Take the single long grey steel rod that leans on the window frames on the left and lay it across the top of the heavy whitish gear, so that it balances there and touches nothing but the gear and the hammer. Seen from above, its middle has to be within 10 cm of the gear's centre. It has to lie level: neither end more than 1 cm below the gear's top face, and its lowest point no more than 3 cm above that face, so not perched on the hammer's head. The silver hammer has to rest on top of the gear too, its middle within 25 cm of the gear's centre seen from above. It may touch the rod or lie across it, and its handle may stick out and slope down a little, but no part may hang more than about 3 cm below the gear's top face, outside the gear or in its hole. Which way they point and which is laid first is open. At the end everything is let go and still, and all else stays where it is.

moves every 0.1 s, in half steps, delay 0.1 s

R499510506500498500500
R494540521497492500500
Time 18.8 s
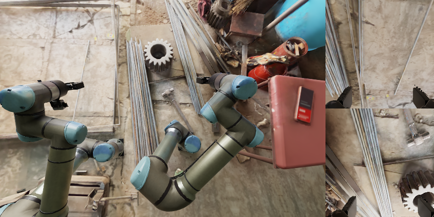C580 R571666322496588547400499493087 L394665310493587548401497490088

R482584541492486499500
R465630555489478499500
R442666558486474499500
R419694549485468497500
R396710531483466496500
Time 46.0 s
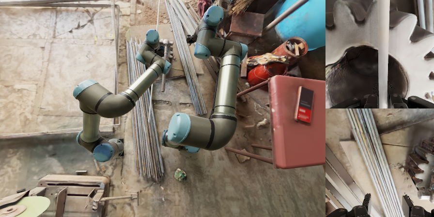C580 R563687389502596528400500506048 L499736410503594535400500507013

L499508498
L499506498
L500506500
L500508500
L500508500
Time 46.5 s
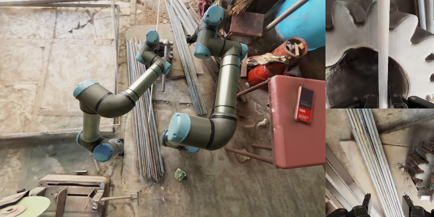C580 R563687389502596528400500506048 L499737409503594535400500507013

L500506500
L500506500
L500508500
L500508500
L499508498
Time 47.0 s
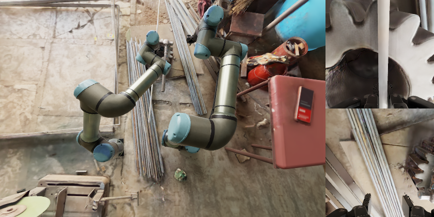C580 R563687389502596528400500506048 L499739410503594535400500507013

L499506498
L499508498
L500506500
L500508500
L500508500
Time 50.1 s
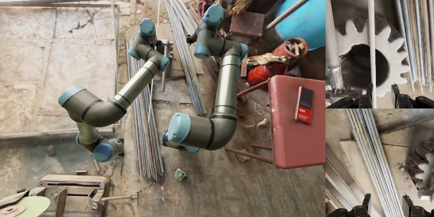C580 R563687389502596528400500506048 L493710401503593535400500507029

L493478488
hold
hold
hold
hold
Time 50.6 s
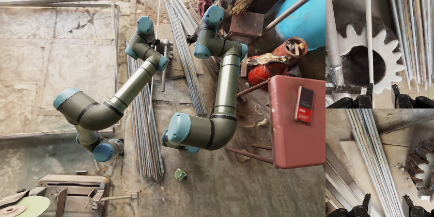C580 R563687389502596528400500506048 L492705399503593535400500507029

hold
hold
hold
hold
hold
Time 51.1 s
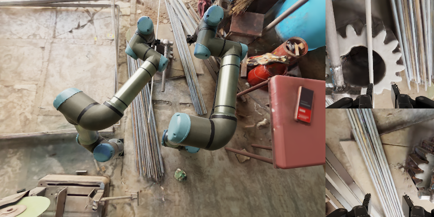C580 R563687389502596528400500506048 L491705399503594535400500507029

hold
hold
hold
hold
hold
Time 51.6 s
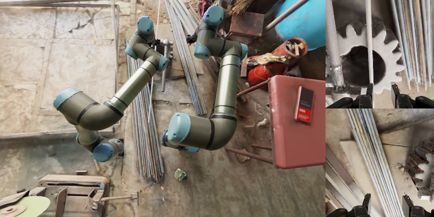C580 R563687389502596528400500506048 L492705399503593535400500507029

done
